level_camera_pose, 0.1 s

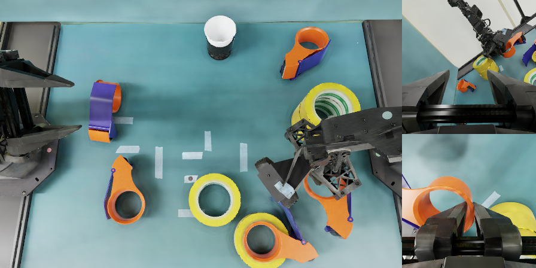R 216 586 94, 19 98 -6, -51 15 84, 6. L -203 353 142, 100 0 -2, -1 62 -79, 55. Camera 679, -4 96 28, 100 4 0
R554646274519598494449515584006 L449588285600500498499562421055

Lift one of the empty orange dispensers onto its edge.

R552637274510599495450510586000 L449588285600500498498562421055
